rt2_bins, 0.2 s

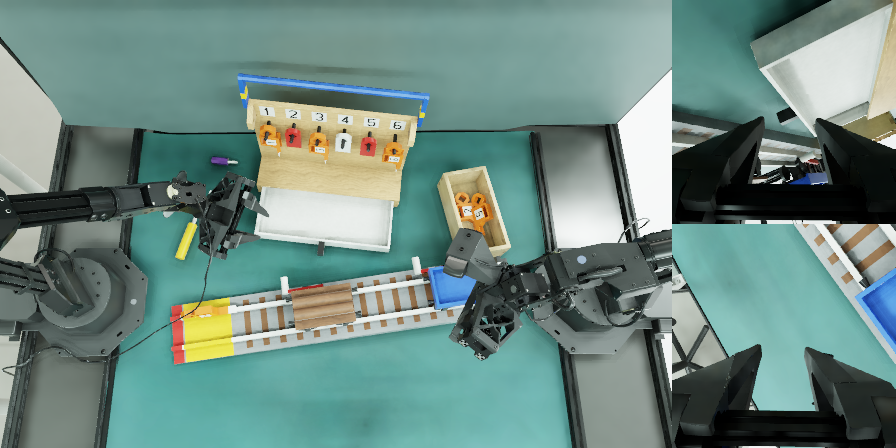R -76 -179 202, -18 43 -88, 78 -49 -40, 32. L 135 156 81, 4 -63 -78, 87 -37 34, 37. Camera -198 26 1035, 33 -2 -94, -1 -100 1

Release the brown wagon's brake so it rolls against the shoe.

0 128 128 128 128 128 128 138 119 125 129 133 122 100 111
